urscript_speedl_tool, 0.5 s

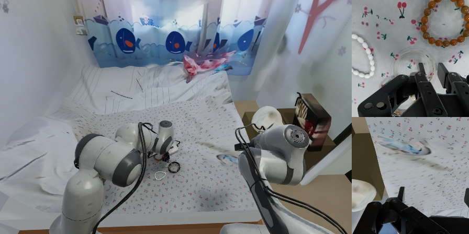R 339 688 469, -1 88 47, -100 -2 1, 87. L -47 1032 619, 0 100 -3, 25 3 97, 25. Camera 1072, 1 71 70, 100 -1 0

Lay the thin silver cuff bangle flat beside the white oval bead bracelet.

speedl(in_tool([0.000, 0.000, 0.000, 0.00, 0.00, 0.00]), a=5) # right
rq_move(2) # right
speedl(in_tool([0.000, 0.000, 0.001, 0.00, 0.01, 0.00]), a=5) # left
rq_move(184) # left
